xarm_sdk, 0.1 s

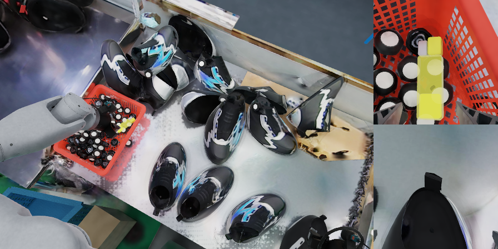R 311 -370 127, 47 3 -88, 15 -99 4, 82. L 334 401 64, 32 -13 -94, -39 -92 -1, 38. Camera 152 15 992, 31 16 -94, 45 -89 0
right.set_servo_cartesian([310.5, -370.5, 126.8, 177.1, -27.9, 9.8])
right.set_gripper_position(842)
left.set_servo_cartesian([334.0, 401.5, 63.9, -179.6, -20.3, -23.2])
left.set_gripper_position(390)

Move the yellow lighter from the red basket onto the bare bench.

right.set_servo_cartesian([310.5, -370.6, 126.8, 177.1, -27.9, 9.9])
right.set_gripper_position(849)
left.set_servo_cartesian([340.7, 398.7, 39.3, -179.6, -20.1, -23.1])
left.set_gripper_position(391)
